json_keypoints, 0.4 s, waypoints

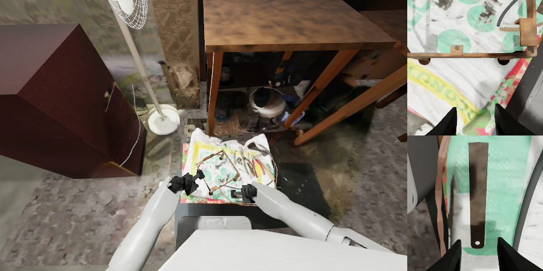R 297 -199 63, 0 -1 -100, 100 -1 0, 32. L 347 118 203, 22 -41 -89, -88 -48 1, 33. Base. Camera 161 62 1072, 51 1 -86, 0 -100 -1
{"right": {"points": [296.7, -197.7, 183.3, 270.7, -198.8, 63.2, 322.9, -199.3, 63.3]}, "left": {"points": [321.3, 167.1, 309.2, 323.8, 105.1, 203.1, 370.5, 130.8, 202.6]}, "base": [0.0, 0.0, 0.000]}

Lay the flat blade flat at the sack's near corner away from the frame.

{"right": {"points": [295.0, -196.7, 139.8, 268.4, -197.3, 19.8, 321.9, -198.0, 19.9]}, "left": {"points": [321.6, 167.6, 309.3, 323.8, 105.4, 203.1, 371.1, 131.4, 202.6]}, "base": [-0.2, 0.0, 0.001]}
